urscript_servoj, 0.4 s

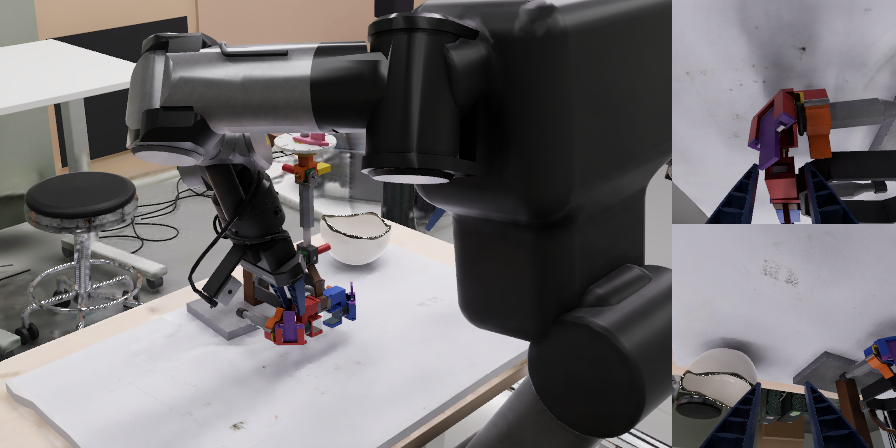R joints 8 -46 1 -134 -40 73 96, 336 -250 159, 49 19 -85, -37 93 -1, 33. L joints -82 46 -96 -86 -75 -44 137, 365 50 102, -8 -32 -94, 99 -10 -5, 33. Camera -554 884 768, 65 -65 -40, -71 -70 0
servoj([0.1474, -0.7959, 0.0145, -2.3449, -0.6906, 1.2805, 1.6802]) # right
rq_move(172) # right
servoj([-1.4289, 0.7975, -1.6778, -1.5007, -1.3029, -0.7700, 2.3906]) # left
rq_move(172) # left

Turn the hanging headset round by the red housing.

servoj([-1.4566, 0.9408, -1.6528, -1.6039, -1.2630, -0.8146, 2.4326]) # left
